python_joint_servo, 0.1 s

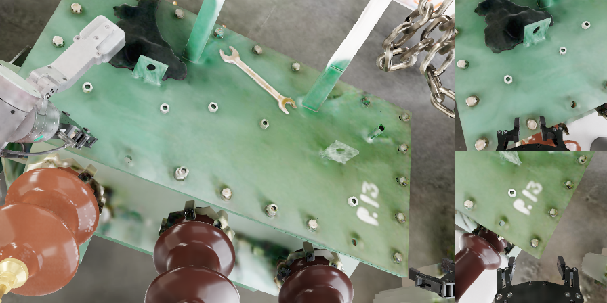R joints 36 91 -73 -118 77 27 -4, 344 -333 77, 45 23 -86, 46 -89 0, 69. L joints 5 25 -9 -111 24 68 -60, 409 302 41, 47 -20 -86, -37 -93 1, 33. Camera 93 223 698, 47 -22 -86, 18 -92 34
right.servo_j([0.634, 1.591, -1.268, -2.065, 1.341, 0.465, -0.074])
right.gripper.move(0.069)
left.servo_j([0.085, 0.440, -0.153, -1.934, 0.420, 1.186, -1.045])
left.gripper.move(0.033)

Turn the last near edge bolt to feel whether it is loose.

right.servo_j([0.630, 1.603, -1.272, -2.073, 1.344, 0.458, -0.072])
left.servo_j([0.079, 0.429, -0.151, -1.930, 0.462, 1.190, -1.076])
left.gripper.move(0.032)
